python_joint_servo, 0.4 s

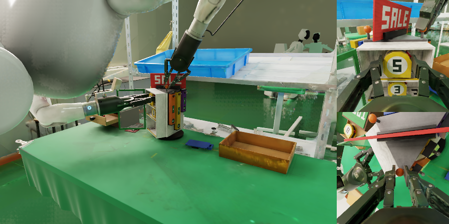R joints 141 -56 -108 79 -49 -64 104, 400 -32 254, 4 51 -86, 38 -80 -46, 16. L joints -44 49 104 -80 -71 77 126, 390 43 196, 83 -56 8, -56 -83 0, 53. Camera -435 -534 422, 82 49 -28, 51 -86 0
right.servo_j([2.459, -0.976, -1.892, 1.379, -0.859, -1.122, 1.808])
right.gripper.move(0.016)
left.servo_j([-0.762, 0.858, 1.815, -1.393, -1.235, 1.350, 2.202])
left.gripper.move(0.053)

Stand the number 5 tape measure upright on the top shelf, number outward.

right.gripper.move(0.015)
left.servo_j([-0.780, 0.874, 1.809, -1.388, -1.249, 1.330, 2.203])
left.gripper.move(0.040)
